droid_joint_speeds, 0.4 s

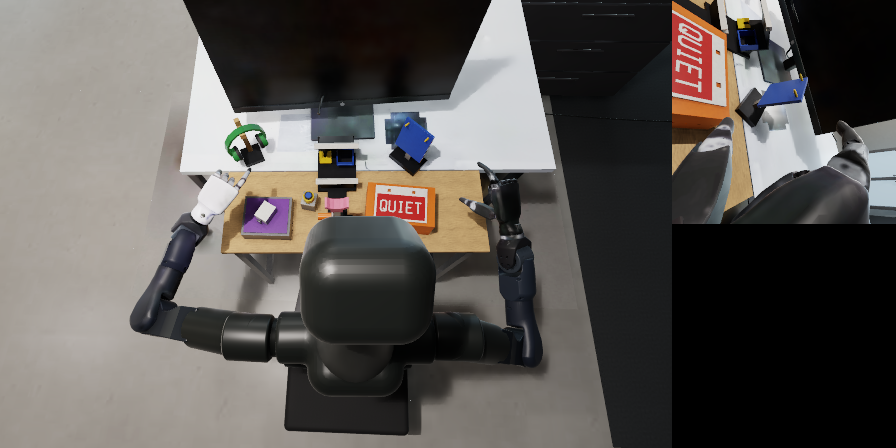R joints 4 -44 -15 -22 -14 -9 -3, 392 -327 247, 73 58 -38, 57 -20 79, 93, tips 18 66 175, 19 174 184, 0 92 117, -19 97 119, -36 103 117. L joints -12 60 -16 -3 65 -13 45, 431 290 215, 80 -45 -40, 11 -54 83, 62, tips -5 82 166, -4 159 177, 10 97 113, 24 100 112, 41 104 109. Camera -16 19 1138, 31 1 -95, 0 -100 -1

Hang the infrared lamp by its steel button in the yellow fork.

[0.00, 0.00, 0.00, 0.00, 0.00, 0.00, 0.00, 0.07, 0.000, 0.000, 0.000, 0.000, 0.000, 0.000, 0.000, 0.000, 0.000, 0.000, 0.000, 0.000, 0.000, 0.000, 0.000, -0.30, 0.41, -0.42, 0.01, 0.18, -0.20, 0.18, 0.29, 0.000, 0.000, 0.000, 0.000, 0.000, 0.000, 0.000, 0.000, 0.000, 0.000, 0.000, 0.000, 0.000, 0.000, 0.000]
